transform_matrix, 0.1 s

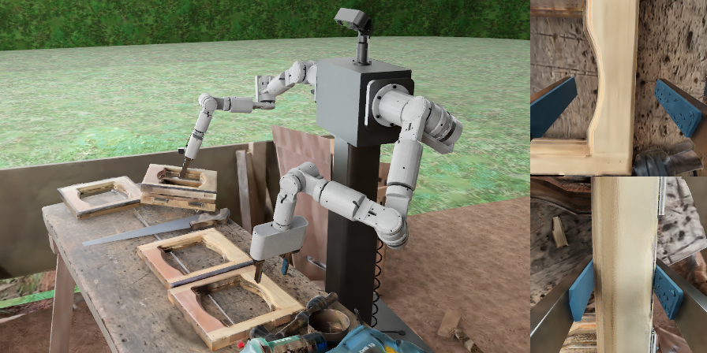R 472 -656 71, 40 -6 -91, -28 -96 -6, 45. L 423 294 73, 6 -27 -96, -98 -20 -1, 81. Camera 944 1679 913, -32 -88 -34, -94 34 0
right matrix: 0.873 -0.277 0.401 0.472 -0.276 -0.959 -0.062 -0.656 0.402 -0.057 -0.914 0.071; gripper: 0.045
left matrix: 0.193 -0.979 0.061 0.423 -0.941 -0.203 -0.271 0.294 0.277 -0.005 -0.961 0.073; gripper: 0.081

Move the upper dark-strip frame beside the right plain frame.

right matrix: 0.873 -0.276 0.401 0.472 -0.275 -0.959 -0.061 -0.656 0.402 -0.057 -0.914 0.060; gripper: 0.000
left matrix: 0.192 -0.980 0.059 0.423 -0.940 -0.201 -0.275 0.293 0.281 -0.003 -0.960 0.041
